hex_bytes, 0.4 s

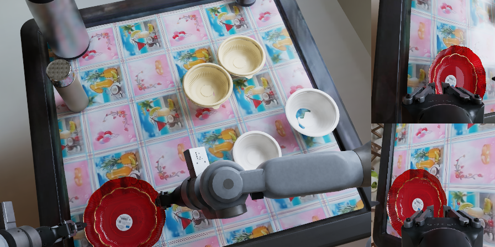R -64 947 180, -46 89 7, 86 42 29, 20. L -257 942 120, 34 89 31, 87 -42 24, 15. Camera 1038, 0 92 38, 100 0 0

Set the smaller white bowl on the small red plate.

810A436E87CF8C79E7AB28087AC61D800800800DB2
